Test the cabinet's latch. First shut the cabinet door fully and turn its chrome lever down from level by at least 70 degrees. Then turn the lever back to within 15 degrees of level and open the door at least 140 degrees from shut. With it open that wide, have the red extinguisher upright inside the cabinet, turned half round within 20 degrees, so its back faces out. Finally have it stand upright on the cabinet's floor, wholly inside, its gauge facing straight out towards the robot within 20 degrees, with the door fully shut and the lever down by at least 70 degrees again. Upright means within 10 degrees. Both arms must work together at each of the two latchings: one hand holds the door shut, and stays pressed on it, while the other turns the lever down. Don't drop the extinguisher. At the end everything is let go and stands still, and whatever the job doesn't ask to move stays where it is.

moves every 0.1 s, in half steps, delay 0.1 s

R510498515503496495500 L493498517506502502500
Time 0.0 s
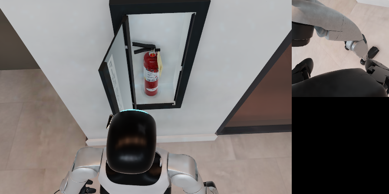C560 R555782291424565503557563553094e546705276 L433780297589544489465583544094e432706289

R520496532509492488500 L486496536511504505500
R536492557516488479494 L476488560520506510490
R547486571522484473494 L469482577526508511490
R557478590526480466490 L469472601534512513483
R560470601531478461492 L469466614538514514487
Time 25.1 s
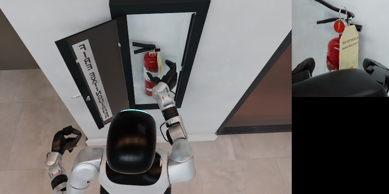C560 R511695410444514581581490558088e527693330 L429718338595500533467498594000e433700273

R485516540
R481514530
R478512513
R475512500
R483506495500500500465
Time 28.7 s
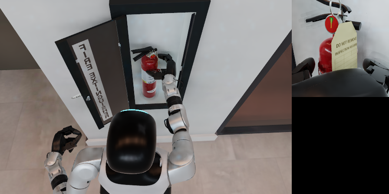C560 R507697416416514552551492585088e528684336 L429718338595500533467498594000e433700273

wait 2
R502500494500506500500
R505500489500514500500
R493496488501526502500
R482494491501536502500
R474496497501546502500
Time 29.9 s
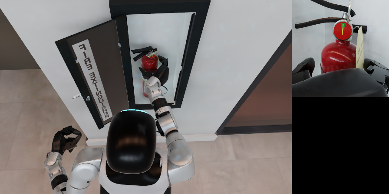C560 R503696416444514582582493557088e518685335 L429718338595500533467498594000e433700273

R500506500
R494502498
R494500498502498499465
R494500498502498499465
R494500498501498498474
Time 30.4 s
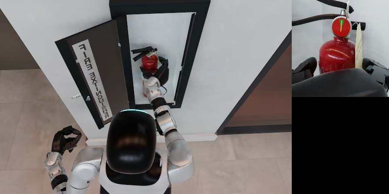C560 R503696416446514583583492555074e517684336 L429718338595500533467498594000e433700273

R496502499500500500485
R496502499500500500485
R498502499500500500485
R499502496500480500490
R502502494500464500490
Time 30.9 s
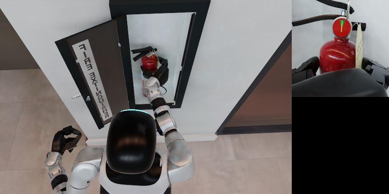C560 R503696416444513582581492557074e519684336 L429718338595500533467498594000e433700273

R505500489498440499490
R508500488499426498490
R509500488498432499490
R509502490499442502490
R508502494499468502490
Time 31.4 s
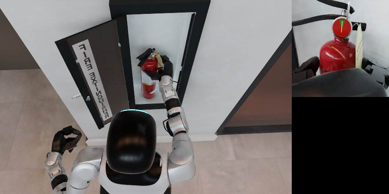C560 R504696414414514549548492587073e528686335 L429718338595500533467498594000e433700273

R511502499499488502490
R510500501499500502525
R514502502498502499525
R512500501498502501517
R508498502499502502512
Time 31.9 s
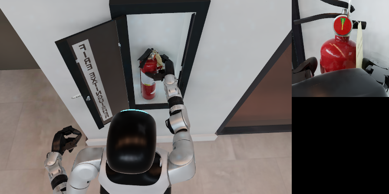C560 R504697414409514539538492592082e529683336 L429718338595500533467498594000e433700273

R504496501501502502508
R504496501501502502507
R502496501501502502506
R503498503499502502505
R502500501500500500505
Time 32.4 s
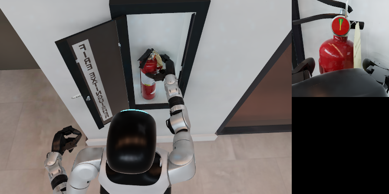C560 R505697414409514540539492592087e529684336 L429718338595500533467498594000e433700273

hold
R498496499
hold
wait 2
R503500497500508500500
R506500493500514500500
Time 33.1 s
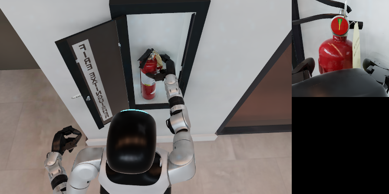C560 R505697414409514540539492592088e529684336 L429718338595500533467498594000e433700273

R503498490500530500500
R499494489500544500500
R490492489499564502500
R486492490499576502500
R488496499500572500500
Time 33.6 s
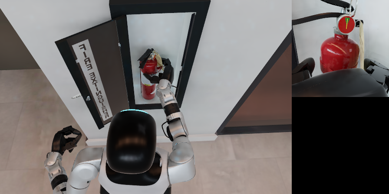C560 R504697411427514566566492575088e527691332 L429718338595500533467498594000e433700273

R495500509499564496500
R503502513499548496500
R502510509499534496500
R506512502499518496500
R501508498499508496500
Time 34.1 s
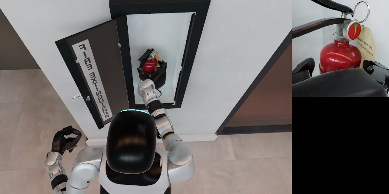C560 R502696413457513589589493544088e514687334 L429718338595500533467498594000e433700273

hold
R496502499
R494500498501498498465
R494500498501498498465
R494498498501498498474
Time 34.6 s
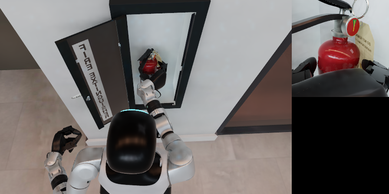C560 R503697413459514590590493542078e514686334 L429718338595500533467498594000e433700273

R498500499501500498485
R498500499501500498485
R500500500501500498485
R501500498501488498490
R503500497501478498490
R504498493501452498490
R509498490499436498490
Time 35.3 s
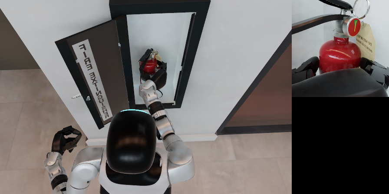C560 R502697413450513586586493551074e517688333 L429718338595500533467498594000e433700273

R514498487499422498490
R514498485498414499490
R512500487499418502490
R512500487499426504490
R513500491498448506490
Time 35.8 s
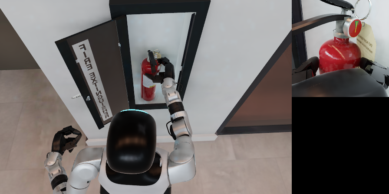C560 R504697410408515537536491593073e532689333 L429718338595500533467498594000e433700273

R514500493498464506490
R513500497498484506490
R514500502499496504490
R512498503499502504525
R512498503499504504525
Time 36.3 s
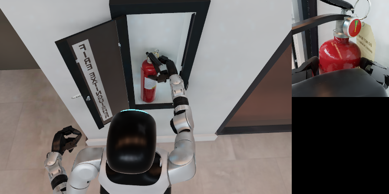C560 R505697409403514520519491598074e532683336 L429718338595500533467498594000e433700273

R512498503499504504517
R510494503499502504512
R506494502498502506508
R502494501501502504507
R500494500501500502506
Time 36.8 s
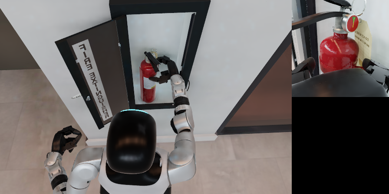C560 R506697409403515521521493598087e532683336 L429718338595500533467498594000e433700273

R502498501499500502505
R502502501499500502505
hold
R498496499
R496496499
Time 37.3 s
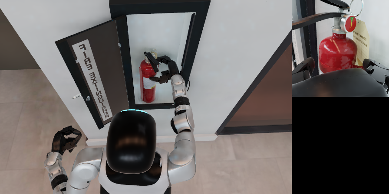C560 R507697409403514522522493597088e532683336 L429718338595500533467498594000e433700273

R496498499
R500504500
hold
hold
hold
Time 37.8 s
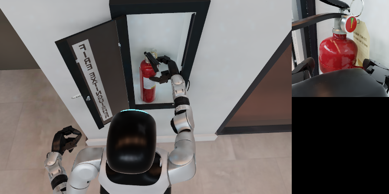C560 R507697409403513522521493598088e533684336 L429718338595500533467498594000e433700273

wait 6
R502500499501506498500
R505500497501510498500
R504500493502520499500
R504502493502528499500
R494500492505540497500
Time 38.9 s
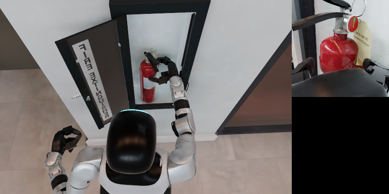C560 R506698408405514529528491596088e533687333 L429718338595500533467498594000e433700273

R485498494507550496500
R480500497505554495500
R489500503505556495500
R498502508502548494500
R500506508500540494500
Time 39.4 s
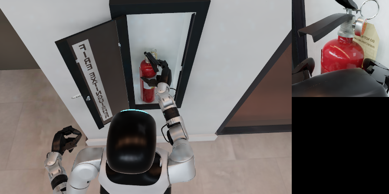C560 R502697408422513561560487579088e528695329 L429718338595500533467498594000e433700273

R505508505499524496500
R506506502499510496500
R502504499
R502504499
R502504499501502496465
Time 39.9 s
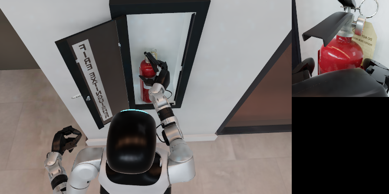C560 R502698409431514571569487571088e524695329 L429718338595500533467498594000e433700273

R502502499501502496465
R501502498501500498474
R501504498499500498484
R500504500499500498484
R500504500498500499484
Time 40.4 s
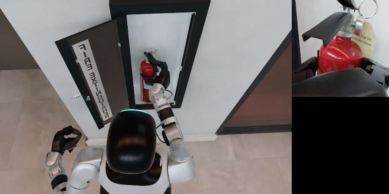C560 R502697409431515571570486570075e525695329 L429718338595500533467498594000e433700273

R502502499500484500490
R507502498500466500490
R509502496500446500490
R516502496500438500490
R517504498498440501490
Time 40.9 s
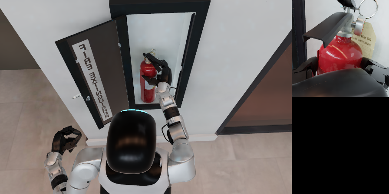C560 R502697408416515552550486585075e529694330 L429718338595500533467498594000e433700273

R519504499498446501490
R518504501499462502490
R517504498499474502490
R515502500499488502490
R514502502
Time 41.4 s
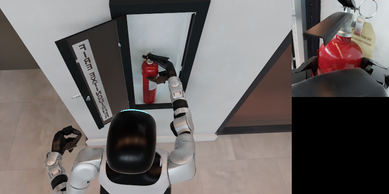C560 R503697408403514520518486597075e533686335 L429718338595500533467498594000e433700273

R514502504499502502524
R512502503499504502524
R512502503498504501516
R505492503501502502511
R505492503501502502508
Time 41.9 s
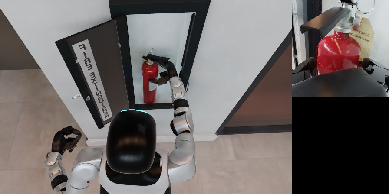C560 R505699408403515519517487598085e532685335 L429718338595500533467498594000e433700273

R503492503501502502506
R501494502501500502505
R500496500502500501505
hold
hold
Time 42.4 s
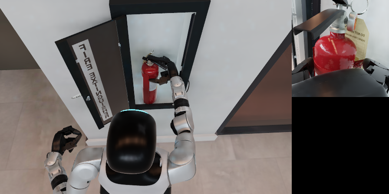C560 R505698408403515520518485597088e533685335 L429718338595500533467498594000e433700273

hold
hold
hold
R505504497498504499500
R507502496500510500500
R506500491502518499500
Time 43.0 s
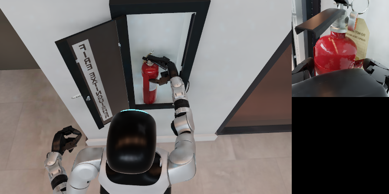C560 R506699408404515522520486597088e533686334 L429718338595500533467498594000e433700273

R503496488505524497500
R495494486507538496500
R488492484510548494500
R484490491510554494500
R485490500508556494500
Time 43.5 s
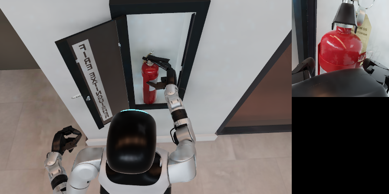C560 R505700405415515551548483586088e533696327 L429718338595500533467498594000e433700273

R492494508503550495500
R497498512501542496500
R504500509501524496500
R505500505501512496500
hold
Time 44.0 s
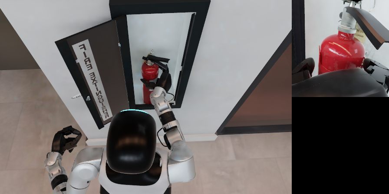C560 R503699406431516570568482571088e526698327 L429718338595500533467498594000e433700273

hold
R498496499503500497465
R498496499503500497465
R498496499502500499474
R498496499502500499484
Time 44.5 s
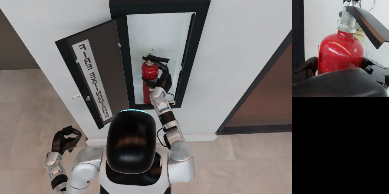C560 R503700406432517571569481570075e526698327 L429718338595500533467498594000e433700273

R498498499502500499484
R500498500502500499484
R501498502502482501490
R501498504500464500490
R502498507500444500490
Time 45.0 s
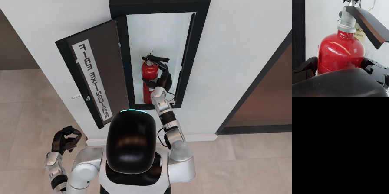C560 R503700406427517567564480574075e527697327 L429718338595500533467498594000e433700273

R502498509499434502490
R502498509499440502490
R502500507499448504490
R503500503499462504490
R506500502499474504490
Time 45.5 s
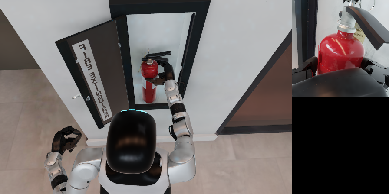C560 R503699408406518530527480594075e532690332 L429718338595500533467498594000e433700273

R508498502501488504490
R510498503
R508498502
R508498502
R510498503
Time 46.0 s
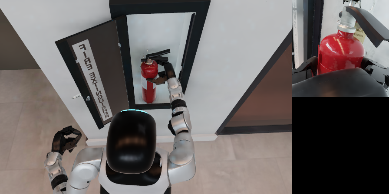C560 R503699408404517521517480596075e530685336 L429718338595500533467498594000e433700273

R509496505
R507498504
R508498502
R508498502
R506498502
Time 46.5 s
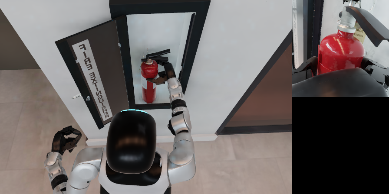C560 R503699408404517521517480596075e530685335 L429718338595500533467498594000e433700273

R506500502
R504500501
R504500501
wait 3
R502500501500508500490
R502500501500516500490
R500498500500532500490
R496498501498544499490
